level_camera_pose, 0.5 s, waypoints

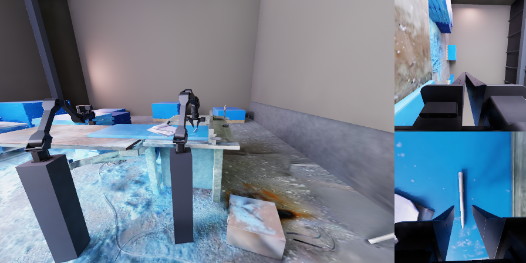R -18 308 1234, 3 99 17, 98 0 -21, 34. L -1015 206 1341, -16 -3 99, 0 -100 -3, 0. Camera 378, 0 28 96, 100 0 0
R496577559503599517598500479034 L246552585484497599500400497000

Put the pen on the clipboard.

R496585560503599517598500479034
